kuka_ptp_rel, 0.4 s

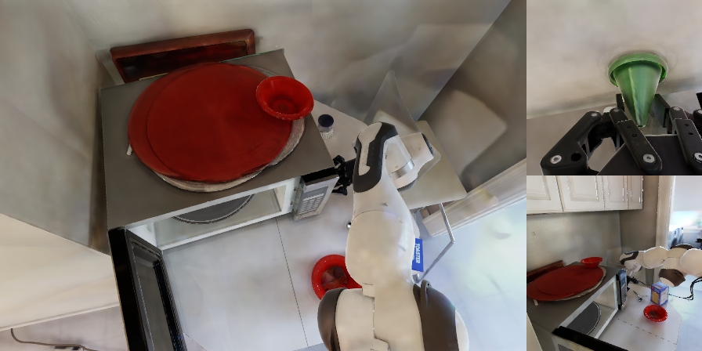R joints -2 76 -37 -52 78 94 -126, 743 -96 48, 8 66 -75, -99 12 0, 40. Camera 344 131 923, 45 -3 -89, -7 -100 0

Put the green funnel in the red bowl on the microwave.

PTP_REL {A1 -0.21, A2 0.37, A3 -0.03, A4 0.80, A5 -0.15, A6 -0.19, A7 -0.15}
GRIP(0.3)
